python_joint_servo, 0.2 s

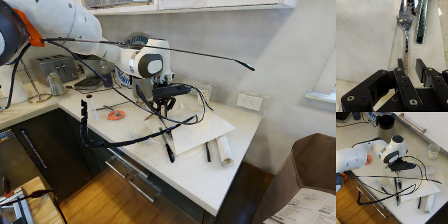R joints -14 25 12 -98 -6 124 -60, 668 -40 59, 2 0 -100, -86 50 -2, 25. Camera 209 -494 475, 63 57 -52, 66 -75 -2
arm.servo_j([-0.249, 0.438, 0.218, -1.704, -0.108, 2.162, -1.053])
arm.gripper.move(0.025)

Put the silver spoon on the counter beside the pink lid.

arm.servo_j([-0.254, 0.462, 0.230, -1.643, -0.106, 2.098, -1.115])
